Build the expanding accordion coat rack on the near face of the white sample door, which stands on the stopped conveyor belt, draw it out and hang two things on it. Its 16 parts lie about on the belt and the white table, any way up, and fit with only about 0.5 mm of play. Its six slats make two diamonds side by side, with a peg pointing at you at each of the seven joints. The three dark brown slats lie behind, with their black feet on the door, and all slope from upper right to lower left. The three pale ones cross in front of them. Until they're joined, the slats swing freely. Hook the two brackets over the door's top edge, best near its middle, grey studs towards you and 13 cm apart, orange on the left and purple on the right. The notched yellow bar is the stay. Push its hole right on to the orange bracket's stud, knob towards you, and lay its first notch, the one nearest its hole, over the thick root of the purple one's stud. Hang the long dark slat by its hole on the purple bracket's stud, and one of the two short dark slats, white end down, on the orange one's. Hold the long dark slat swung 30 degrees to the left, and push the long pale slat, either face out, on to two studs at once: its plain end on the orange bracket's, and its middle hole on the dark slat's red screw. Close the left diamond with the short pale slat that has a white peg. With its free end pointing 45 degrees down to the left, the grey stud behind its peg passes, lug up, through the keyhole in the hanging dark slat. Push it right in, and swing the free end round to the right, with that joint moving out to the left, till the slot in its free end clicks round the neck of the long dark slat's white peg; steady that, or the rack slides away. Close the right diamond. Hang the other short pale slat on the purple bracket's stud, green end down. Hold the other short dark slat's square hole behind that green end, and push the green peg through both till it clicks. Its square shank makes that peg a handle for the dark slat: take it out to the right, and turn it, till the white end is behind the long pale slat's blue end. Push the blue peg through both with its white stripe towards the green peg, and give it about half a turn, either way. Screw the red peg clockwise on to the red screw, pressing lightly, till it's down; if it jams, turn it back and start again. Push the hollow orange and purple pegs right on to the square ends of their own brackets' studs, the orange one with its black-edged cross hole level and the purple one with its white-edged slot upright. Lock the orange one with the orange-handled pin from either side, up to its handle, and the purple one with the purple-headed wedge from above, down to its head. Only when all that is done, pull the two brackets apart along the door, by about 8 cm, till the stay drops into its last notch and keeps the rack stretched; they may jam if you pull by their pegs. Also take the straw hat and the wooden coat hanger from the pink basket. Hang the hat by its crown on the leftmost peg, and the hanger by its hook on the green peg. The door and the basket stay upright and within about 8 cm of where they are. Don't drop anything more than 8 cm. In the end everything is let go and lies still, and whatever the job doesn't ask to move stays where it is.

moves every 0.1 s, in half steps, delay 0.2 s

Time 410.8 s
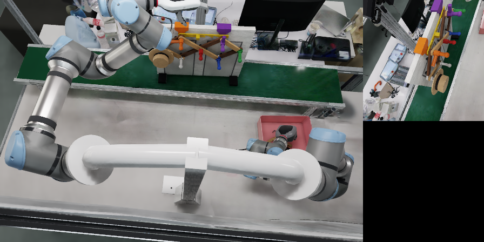C566 R667901395500600501555500583037 L513700454541591494585464538082

R498506500
hold
hold
R498500500500498500485
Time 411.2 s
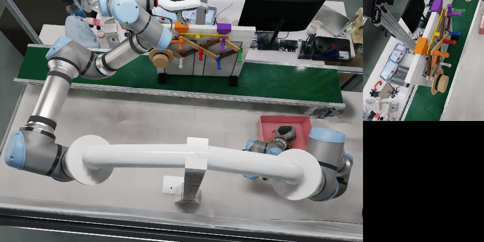C566 R667902395499600501555500583037 L513700454541591494585464538082

R498500500500498500485
R498502500
R500506500
R500508500
R500508500
